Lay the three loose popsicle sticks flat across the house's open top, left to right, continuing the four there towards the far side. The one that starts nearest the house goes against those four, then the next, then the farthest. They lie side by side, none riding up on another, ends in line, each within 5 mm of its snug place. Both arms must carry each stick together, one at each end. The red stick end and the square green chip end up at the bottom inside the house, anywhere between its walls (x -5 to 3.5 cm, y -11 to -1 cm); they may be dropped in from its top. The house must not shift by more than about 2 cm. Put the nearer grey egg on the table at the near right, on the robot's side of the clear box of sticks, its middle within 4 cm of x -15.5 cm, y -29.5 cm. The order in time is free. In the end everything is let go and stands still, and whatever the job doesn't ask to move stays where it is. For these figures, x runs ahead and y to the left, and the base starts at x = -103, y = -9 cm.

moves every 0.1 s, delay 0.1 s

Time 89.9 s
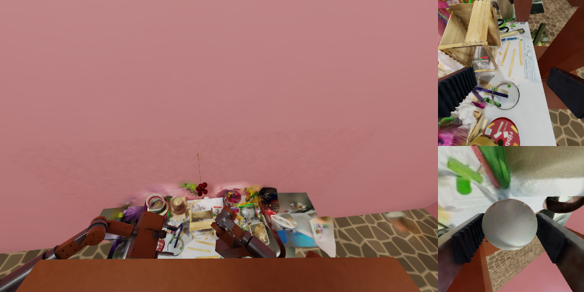C542 R537717293549586488586450496057e568655263 L454692303570571504505500400088e350640242 E500541

R500503500
R500502500501500500514
R500501500501500500512
R500500500500500500506
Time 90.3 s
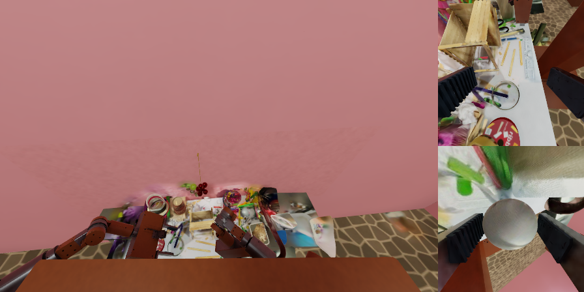C542 R537718293550586488586450496067e568655263 L454692303570571504505500400088e350640242 E500541

hold
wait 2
R497496500
R494490501
R494491502
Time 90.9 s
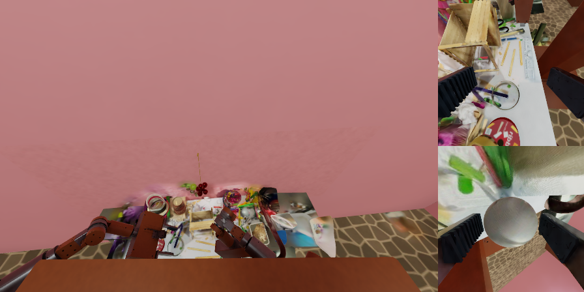C542 R536717292550586488586450496070e567655263 L454692303570571504505500400088e350640242 E500541

R494491502
R494489502
R495491502
R495491501
